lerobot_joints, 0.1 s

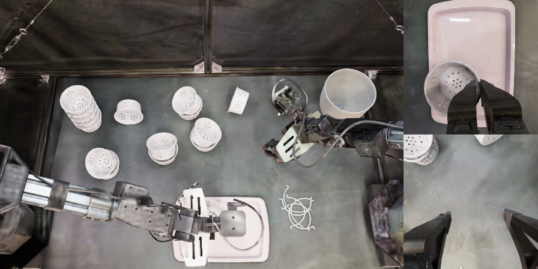R joints -33 -2 50 12 9 8, 199 -157 57, 27 47 -84, 66 -73 -20, 65. L joints -5 17 18 13 34 -17, -17 0 64, 7 -39 -92, -100 -4 -6, 2. Camera -172 11 955, 40 1 -92, 0 -100 -1
{"right_j1.pos": -32.9, "right_j2.pos": -1.8, "right_j3.pos": 50.1, "right_j4.pos": 12.1, "right_j5.pos": 8.7, "right_j6.pos": 7.6, "right_grip.pos": 100, "left_j1.pos": -4.8, "left_j2.pos": 16.8, "left_j3.pos": 17.6, "left_j4.pos": 12.6, "left_j5.pos": 33.6, "left_j6.pos": -16.6, "left_grip.pos": 2}

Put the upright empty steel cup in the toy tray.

{"right_j1.pos": -32.9, "right_j2.pos": -1.7, "right_j3.pos": 50.1, "right_j4.pos": 12.1, "right_j5.pos": 8.7, "right_j6.pos": 7.6, "right_grip.pos": 100, "left_j1.pos": -5.7, "left_j2.pos": 16.7, "left_j3.pos": 17.2, "left_j4.pos": 13.0, "left_j5.pos": 32.1, "left_j6.pos": -17.4, "left_grip.pos": 0}
